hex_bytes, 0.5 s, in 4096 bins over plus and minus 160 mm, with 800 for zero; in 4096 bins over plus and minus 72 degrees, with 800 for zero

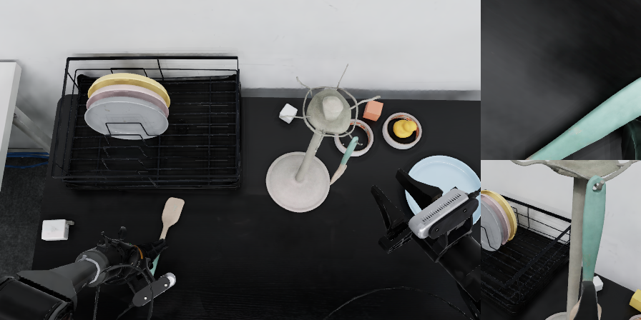R 231 685 188, -52 27 81, 84 -1 54, 41. L -219 1038 107, 0 100 7, -85 3 -53, 0. Camera 1052, 0 95 32, 100 0 0

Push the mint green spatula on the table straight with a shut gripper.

80080080080080080094C9436CB7F08108157FEFFF
